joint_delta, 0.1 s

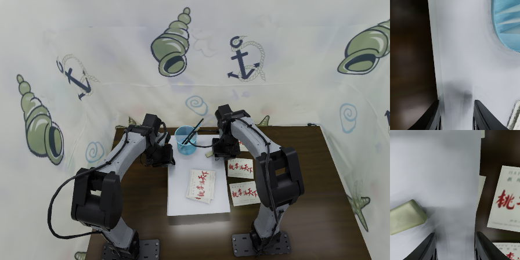R joints 15 102 78 -65 -10 17, 307 -118 89, -3 17 -98, -4 -98 -17, 34. L joints -16 96 69 -57 21 -15, 294 87 94, 2 -37 -93, -3 -93 37, 28. Camera -110 -8 910, 56 -1 -83, -5 -100 -2

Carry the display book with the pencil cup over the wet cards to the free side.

R399465483477420345500 L378526551555541345500
